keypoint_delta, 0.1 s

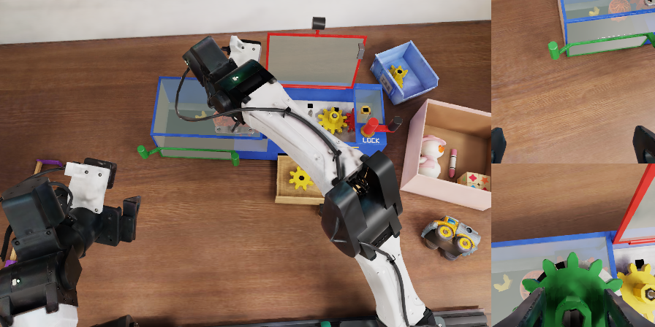R -14 723 453, 10 81 58, 99 -1 -16, 40. L -238 670 207, 15 72 68, 98 -1 -20, 84. Camera 885, -1 93 37, 100 1 0

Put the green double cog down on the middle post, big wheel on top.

R499499494494500501503500500 L500500500504500499496499501
